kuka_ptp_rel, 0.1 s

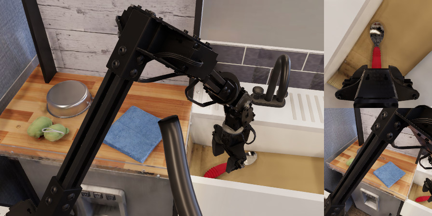R joints -37 42 10 0 40 16, 289 -216 84, -1 0 -100, -80 -60 1, 39. Camera -121 -158 618, 70 13 -70, 18 -98 0

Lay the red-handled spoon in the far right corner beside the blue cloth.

PTP_REL {A1 0.05, A2 0.25, A3 0.12, A4 0.00, A5 -0.34, A6 0.06}
GRIP(40.0)
